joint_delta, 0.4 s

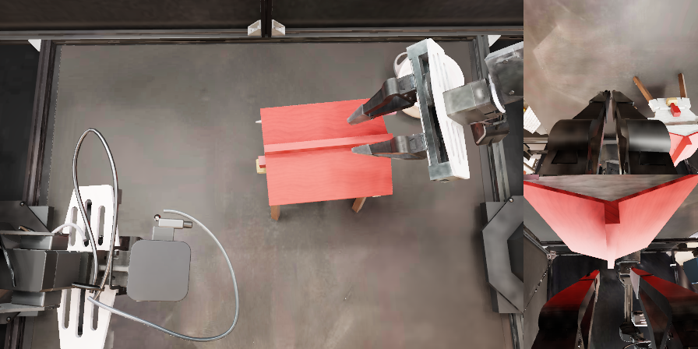R joints -37 -19 30 38 48 120, 147 -117 252, -6 71 -70, -100 -7 1, 29. L joints -3 -15 18 4 72 -3, -4 142 241, 0 -30 -95, 100 0 0, 0. Camera 4 -1 705, 20 1 -98, -1 -100 -1

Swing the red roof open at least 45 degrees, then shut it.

R501507500501498496501 L500504495503502498500
